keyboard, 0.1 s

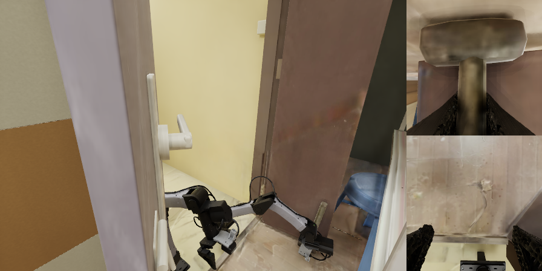R 68 683 544, 34 89 -30, -66 0 -75, 94. L 617 931 863, 48 55 68, -78 -9 63, 28. Camera 1107, 0 34 94, 100 0 0

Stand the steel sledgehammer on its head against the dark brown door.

L> d2 r7 i1 l1 x28
